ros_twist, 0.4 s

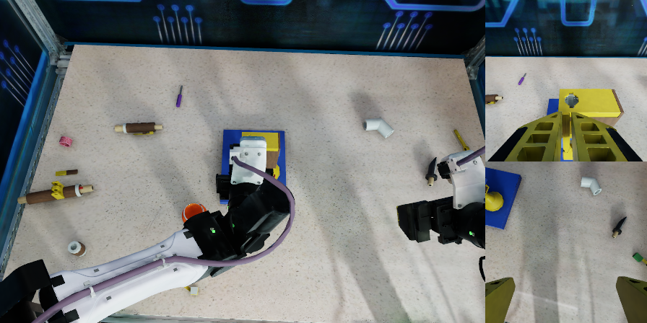R 248 -281 228, 55 15 -82, 26 -97 0, 91. L 344 34 197, 95 2 -31, 2 -100 0, 6. Camera 34 34 826, 43 1 -90, 4 -100 1

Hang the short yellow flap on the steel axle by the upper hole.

right_twist: {linear: {x: 0.000, y: 0.000, z: 0.000}, angular: {x: 0.00, y: 0.00, z: 0.00}}
right_gripper: {position: 0.091}
left_twist: {linear: {x: 0.004, y: 0.001, z: -0.003}, angular: {x: 0.00, y: 0.00, z: 0.00}}
left_gripper: {position: 0.000}
